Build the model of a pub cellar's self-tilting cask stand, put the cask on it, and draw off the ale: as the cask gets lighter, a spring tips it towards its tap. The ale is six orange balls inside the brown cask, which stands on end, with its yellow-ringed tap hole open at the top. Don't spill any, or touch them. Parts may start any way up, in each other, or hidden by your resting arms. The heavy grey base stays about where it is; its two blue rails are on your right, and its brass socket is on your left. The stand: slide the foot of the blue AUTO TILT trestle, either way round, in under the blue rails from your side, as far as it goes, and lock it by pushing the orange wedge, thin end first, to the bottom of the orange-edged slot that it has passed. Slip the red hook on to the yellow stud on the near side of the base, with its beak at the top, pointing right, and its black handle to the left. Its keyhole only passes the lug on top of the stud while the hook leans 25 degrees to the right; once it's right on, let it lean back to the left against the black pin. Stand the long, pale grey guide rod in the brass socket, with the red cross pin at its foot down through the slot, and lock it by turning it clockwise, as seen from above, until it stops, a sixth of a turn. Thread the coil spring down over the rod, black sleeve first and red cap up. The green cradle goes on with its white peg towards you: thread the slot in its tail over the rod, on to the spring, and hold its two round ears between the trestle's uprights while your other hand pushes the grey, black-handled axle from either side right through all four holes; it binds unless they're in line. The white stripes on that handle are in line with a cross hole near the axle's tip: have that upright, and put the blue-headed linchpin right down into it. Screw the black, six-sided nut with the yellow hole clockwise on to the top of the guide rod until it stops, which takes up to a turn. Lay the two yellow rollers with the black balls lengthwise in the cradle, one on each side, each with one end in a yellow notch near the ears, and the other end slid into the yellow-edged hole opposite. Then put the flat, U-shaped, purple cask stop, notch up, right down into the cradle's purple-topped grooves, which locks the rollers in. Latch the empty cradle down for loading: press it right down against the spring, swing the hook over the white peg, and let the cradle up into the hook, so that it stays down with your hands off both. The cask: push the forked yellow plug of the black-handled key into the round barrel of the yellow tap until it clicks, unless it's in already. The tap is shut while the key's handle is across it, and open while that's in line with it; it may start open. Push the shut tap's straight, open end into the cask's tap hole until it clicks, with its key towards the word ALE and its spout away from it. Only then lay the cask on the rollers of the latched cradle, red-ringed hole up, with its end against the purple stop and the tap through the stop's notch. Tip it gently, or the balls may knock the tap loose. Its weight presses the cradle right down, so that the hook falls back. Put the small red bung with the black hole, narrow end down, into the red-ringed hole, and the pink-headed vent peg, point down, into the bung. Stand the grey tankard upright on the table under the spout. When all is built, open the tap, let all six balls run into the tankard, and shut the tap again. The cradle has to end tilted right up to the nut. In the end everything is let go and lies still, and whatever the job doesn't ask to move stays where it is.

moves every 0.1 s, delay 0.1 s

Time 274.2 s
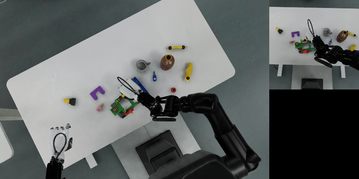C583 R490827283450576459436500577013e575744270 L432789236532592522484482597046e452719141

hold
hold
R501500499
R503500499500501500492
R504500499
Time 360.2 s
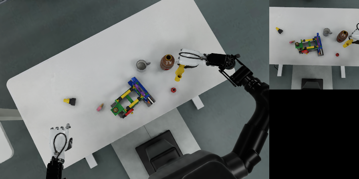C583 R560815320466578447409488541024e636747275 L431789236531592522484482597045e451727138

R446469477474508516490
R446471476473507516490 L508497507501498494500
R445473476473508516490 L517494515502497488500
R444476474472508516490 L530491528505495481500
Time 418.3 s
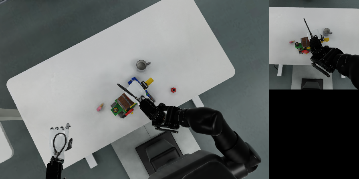C583 R501811281470591473434500575070e568715254 L431789236531592522484482597052e449742135

R501503501
R500502501
R500502500
R500503500
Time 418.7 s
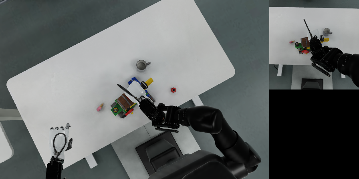C583 R501812281469591473434500575070e568717255 L431789236531592522484482597052e449742135

R500503499
R499503499
R499502499
R500503499
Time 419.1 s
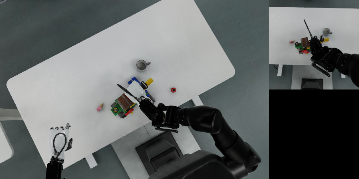C583 R501813281470591473434500575069e568717256 L431789236531592522484482597052e449742135

R500503500
R500503499
R499502499
R499502499
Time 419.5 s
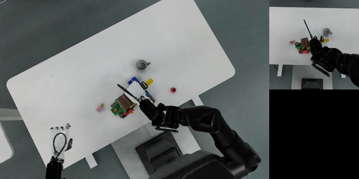C583 R501814281470591473434500575069e567718256 L431789236531592522484482597052e449742135

R500502500
R500503500
R499503499
R499502499
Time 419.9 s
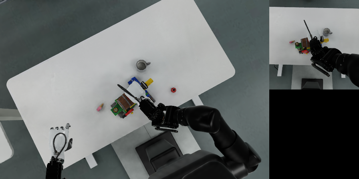C583 R501815281470591473434500575069e567719256 L431789236531592522484482597052e449742135

R500502499
R500502500
R500503499
R499503499
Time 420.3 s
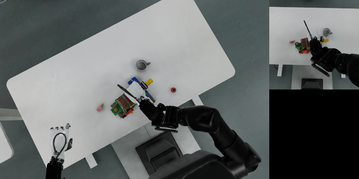C583 R501815281469591473434500575069e567719256 L431789236531592522484482597052e449742135

hold
Re503502504
Re503502504
hold
